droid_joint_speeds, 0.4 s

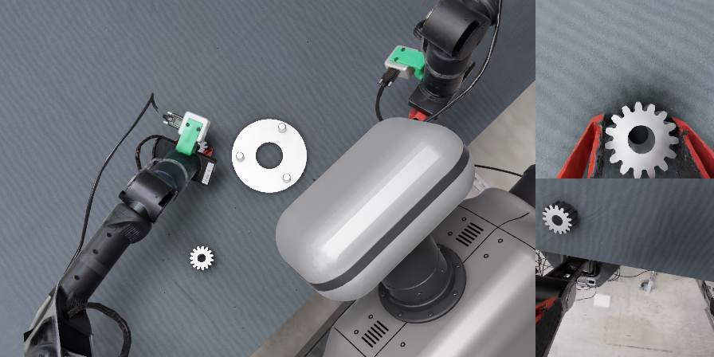R joints 30 114 -24 -1 -89 81, 175 -274 176, -20 2 -98, 18 -98 -6, 96. L joints -11 152 -75 40 49 -15, 429 40 17, 22 -52 -83, -92 -40 0, 42. Camera 151 125 1207, 12 -12 -99, -69 -72 0

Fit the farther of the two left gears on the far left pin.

[0.00, 0.00, 0.00, 0.00, 0.00, 0.00, 0.00, -0.10, -0.04, 0.13, -0.04, 0.08, -0.10, 1.00]
